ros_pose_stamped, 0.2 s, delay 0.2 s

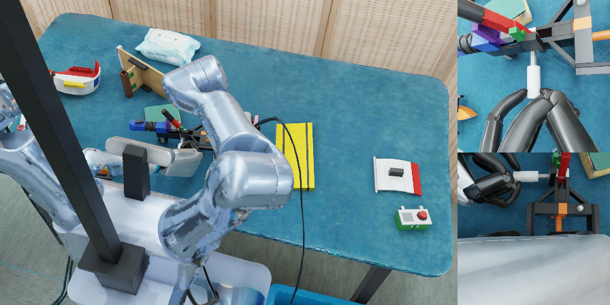R 372 -55 93, -11 54 -84, 98 18 -1, 30, tips -8 97 115, -25 120 141, -25 80 84, -39 82 69, -57 80 62. L 329 44 44, 47 42 -78, 17 -91 -38, 15, tips 24 95 109, 55 109 137, 46 80 85, 53 84 62, 67 80 48. Camera -353 -277 1058, 57 15 -80, 27 -96 1
right_pose: {position: {x: 0.3718, y: -0.0546, z: 0.0932}, orientation: {x: -0.614, y: -0.736, z: -0.181, w: 0.223}}
right_gripper: {position: 0.0305}
right_thumb: {thumb_x: -0.0079, thumb_y: 0.0965, thumb_z: 0.1154}
right_index: {index_x: -0.0249, index_y: 0.1201, index_z: 0.1410}
right_middle: {middle_x: -0.0246, middle_y: 0.0805, middle_z: 0.0836}
right_ring: {ring_x: -0.0392, ring_y: 0.0820, ring_z: 0.0691}
right_little: {little_x: -0.0567, little_y: 0.0800, little_z: 0.0616}
left_pose: {position: {x: 0.3289, y: 0.0437, z: 0.0445}, orientation: {x: -0.943, y: -0.031, z: -0.256, w: 0.212}}
left_gripper: {position: 0.0145}
left_thumb: {thumb_x: 0.0235, thumb_y: 0.0953, thumb_z: 0.1090}
left_index: {index_x: 0.0546, index_y: 0.1087, index_z: 0.1365}
left_middle: {middle_x: 0.0462, middle_y: 0.0799, middle_z: 0.0847}
left_ring: {ring_x: 0.0531, ring_y: 0.0842, ring_z: 0.0618}
left_little: {little_x: 0.0668, little_y: 0.0802, little_z: 0.0483}

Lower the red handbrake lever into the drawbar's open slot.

right_pose: {position: {x: 0.3700, y: -0.0640, z: 0.0854}, orientation: {x: -0.623, y: -0.737, z: -0.169, w: 0.201}}
right_gripper: {position: 0.0279}
right_thumb: {thumb_x: -0.0079, thumb_y: 0.0965, thumb_z: 0.1153}
right_index: {index_x: -0.0249, index_y: 0.1209, index_z: 0.1413}
left_pose: {position: {x: 0.3288, y: 0.0438, z: 0.0443}, orientation: {x: -0.943, y: -0.031, z: -0.256, w: 0.211}}
left_gripper: {position: 0.0000}
left_thumb: {thumb_x: 0.0236, thumb_y: 0.0952, thumb_z: 0.1093}
left_index: {index_x: 0.0545, index_y: 0.1083, index_z: 0.1364}
